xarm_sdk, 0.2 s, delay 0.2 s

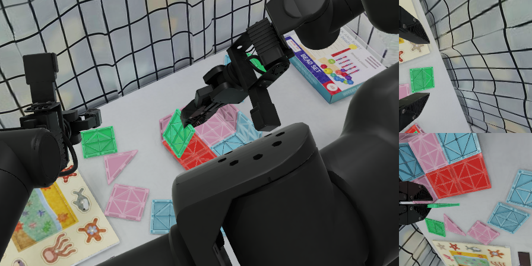R 464 28 97, 33 48 -81, 10 84 53, 6. L 553 238 161, 69 -33 -64, -43 -90 1, 87. Camera -108 381 872, 53 -36 -77, -56 -83 0
right.set_servo_cartesian([464.0, 27.7, 97.5, 146.8, 13.4, 164.5])
right.set_gripper_position(47)
left.set_servo_cartesian([553.3, 238.0, 160.5, 179.5, -50.2, -24.9])
left.set_gripper_position(684)

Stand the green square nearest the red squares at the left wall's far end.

right.set_servo_cartesian([465.1, 27.1, 85.3, 150.1, 17.6, 171.6])
right.set_gripper_position(0)
left.set_servo_cartesian([553.2, 238.0, 160.3, 179.5, -50.2, -24.9])
left.set_gripper_position(693)
